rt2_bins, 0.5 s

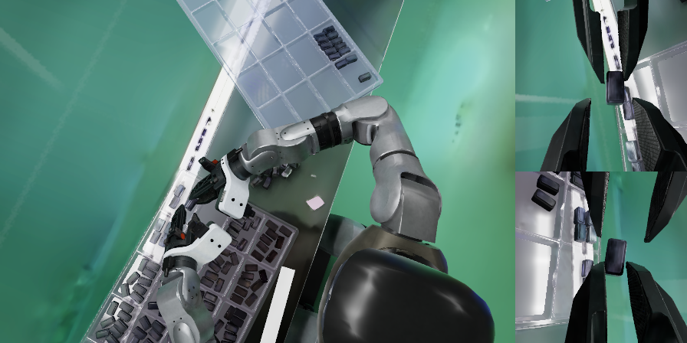R 318 -63 124, 55 66 -51, 72 -6 69, 14. L 317 -31 135, 34 -76 -56, -69 20 -69, 29. Camera 169 2 881, 8 -20 -98, -93 -36 0

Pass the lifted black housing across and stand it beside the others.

0 128 128 128 128 128 128 255 130 123 124 128 128 128 167
